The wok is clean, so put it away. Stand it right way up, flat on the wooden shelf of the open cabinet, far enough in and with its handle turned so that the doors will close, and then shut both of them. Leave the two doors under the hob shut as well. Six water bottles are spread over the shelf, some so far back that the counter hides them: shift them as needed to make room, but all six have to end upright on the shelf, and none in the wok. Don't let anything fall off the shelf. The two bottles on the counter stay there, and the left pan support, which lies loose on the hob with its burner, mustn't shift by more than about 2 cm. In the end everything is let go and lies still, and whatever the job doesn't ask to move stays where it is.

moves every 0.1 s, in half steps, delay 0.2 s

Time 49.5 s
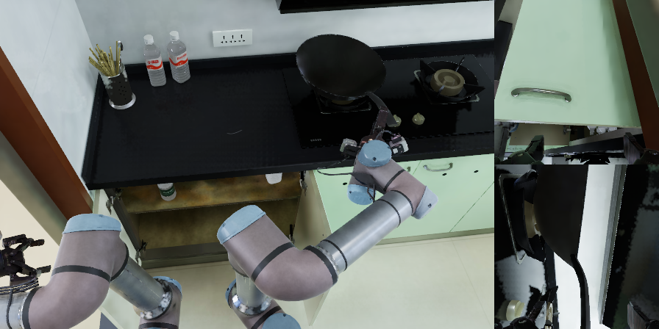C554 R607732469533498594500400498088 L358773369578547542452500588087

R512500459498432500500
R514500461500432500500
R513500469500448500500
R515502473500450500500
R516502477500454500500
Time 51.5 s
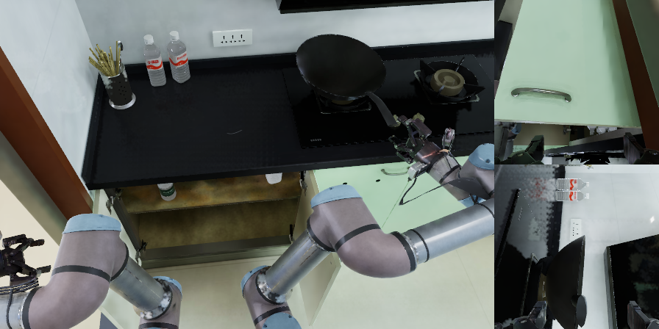C554 R614732459446500584500400500088 L358773369578547542452500588087

R508500499500484502500
R506500501500486502500
R506502501500486502500
R506502501500486500500
R506502501500486500500
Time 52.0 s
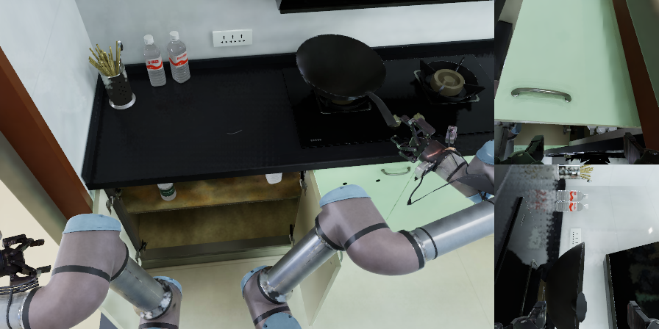C554 R615732459439500579500400500088 L358773369578547542452500588087

R506500501500486500500
R506500501500486500500
R504500500500490500500
R504502500500492500500
hold
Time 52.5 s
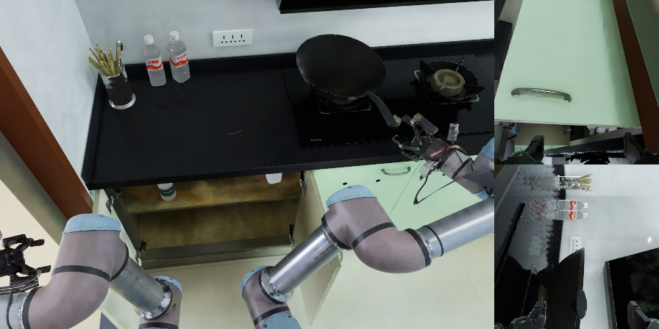C554 R616732459434500575500400500088 L358773369578547542452500588087

hold
hold
hold
hold
hold
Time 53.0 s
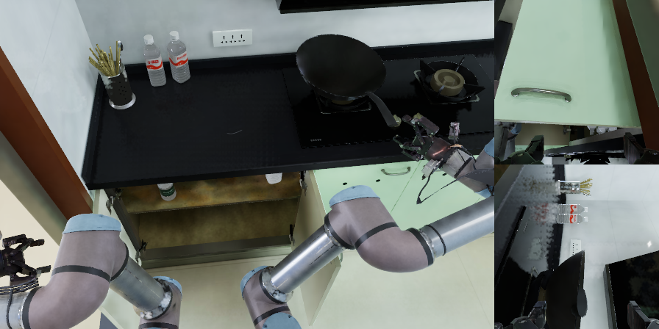C554 R616732459432500573500400500088 L358773369578547542452500588087

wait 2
R484498541
R451496614
R431496650
R439498633
R455498594
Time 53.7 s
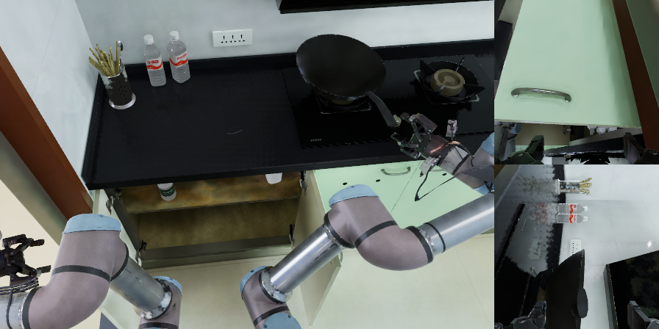C554 R614732464432500573500400500088 L358773369578547542452500588087

R473500554
R487500527
R495500514
R497500506
hold
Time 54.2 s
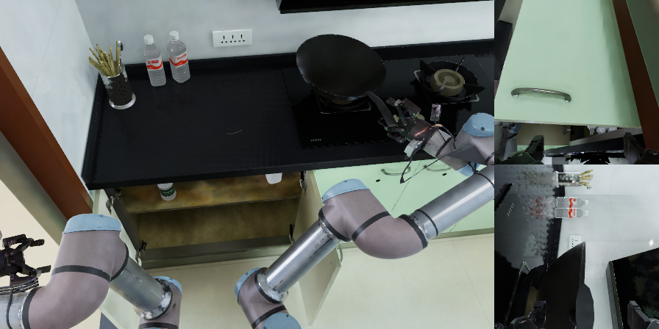C554 R608731477432500573500400500088 L358773369578547542452500588087

hold
hold
hold
R500500498500498500460
R500500498500498500460
R500500498500498500460
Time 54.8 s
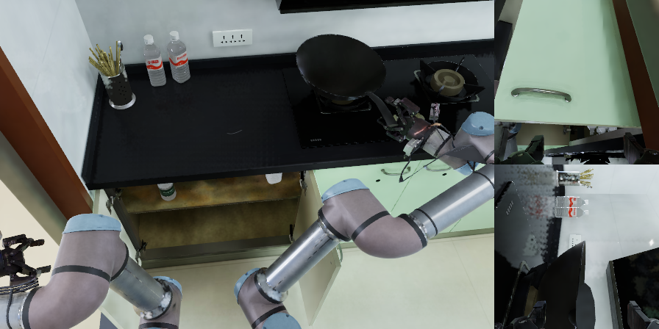C554 R607731478432500573500400500088 L358773369578547542452500588087

hold
R502500500500500500460
R502500500500500500460
R502500500500500500460
R502500500500500500460
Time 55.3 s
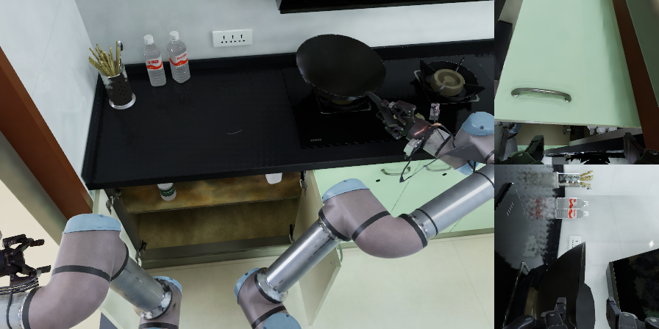C554 R607731478431500572500400500048 L358773369578547542452500588087

R500500500500500500462
R500500500500500500477
R500500500500500500486
R500500500500500500486
R500500500500500500486
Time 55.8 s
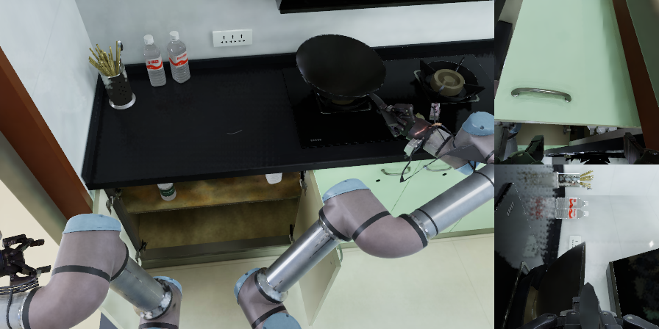C554 R608731478431500572500400500014 L358773369578547542452500588087

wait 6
R500488500
R500476500
R500472500
R500466500
R500462500
R500464498
R496462496
R493460493
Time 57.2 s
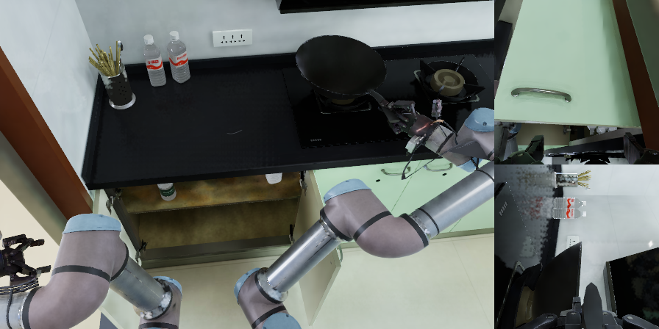C554 R608727478431500572500400500014 L358773369578547542452500588087

R493464493
R489462491
R487460489
R485462488
R483460486
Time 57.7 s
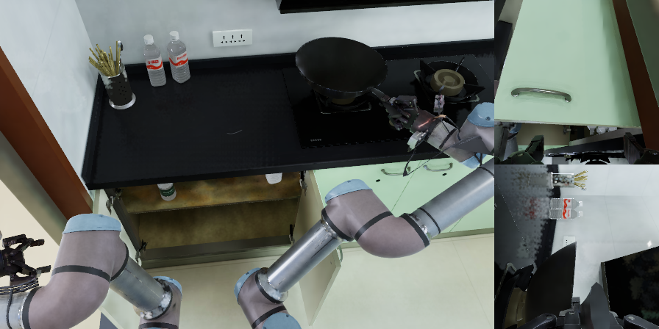C554 R607722477431500572500400500016 L358773369578547542452500588087

R479458484
R477456484
R476456482
R476456482
R474456479
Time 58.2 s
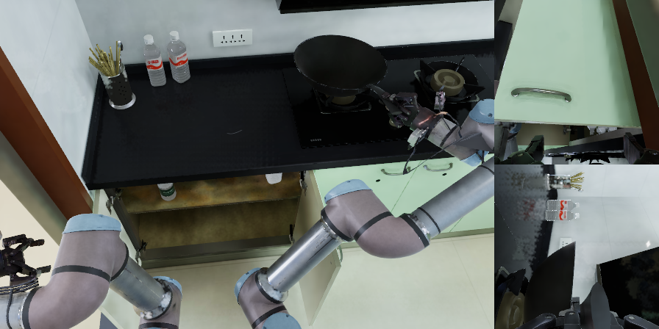C554 R605717476431500572501400500016 L358773369578547542452500588087

R479464484
R485474488
R491482493
R492488495
R494490497
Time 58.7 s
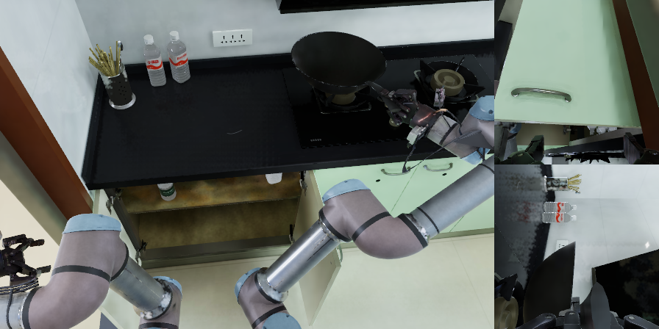C554 R602712473431500572500400500016 L358773369578547542452500588087

R494492497
R496494498
hold
hold
hold
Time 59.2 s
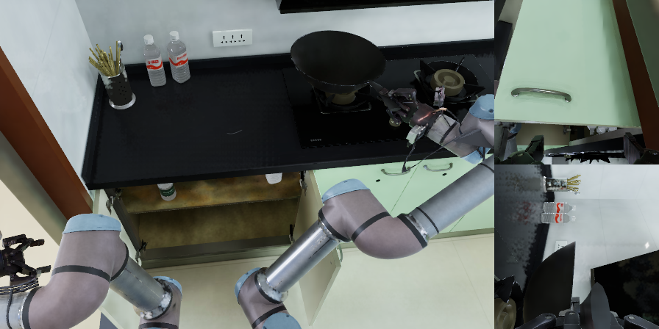C554 R602711473431500572500400500016 L358773369578547542452500588087

hold
R502504502
R502504502
R502504502
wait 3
R493500493500498502490
R483498484500494500490
R474494475500490500490
R467488467500488500490
R463484464500486498490
R465486464500488500490
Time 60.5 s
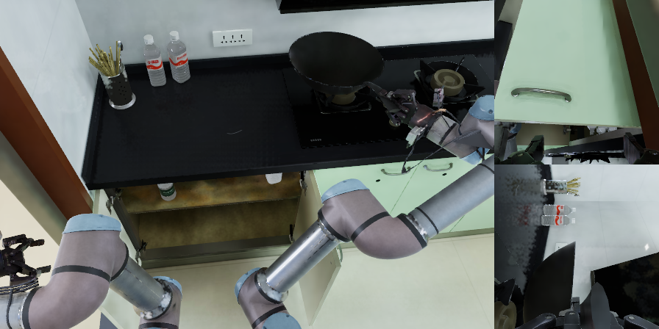C554 R600711472430500571500400500016 L358773369578547542452500588087

R465486464500488500490
R463488464500488500490
R463488464500488500490
R462488462500488498490
R462488462500488498490
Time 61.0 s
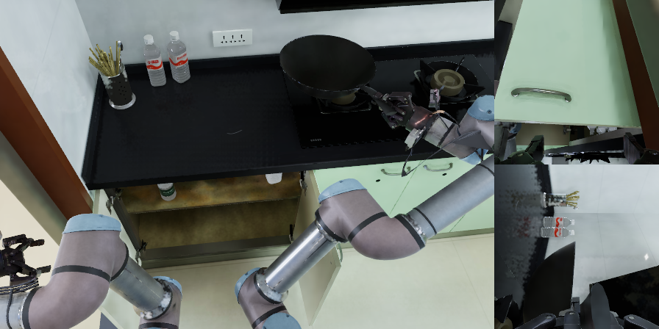C554 R595710467425500566501400500016 L358773369578547542452500588087

R462490462500488498490
R462490462500488500490
R462490462500488500490
R462490462500488500490
R462490462500488500490
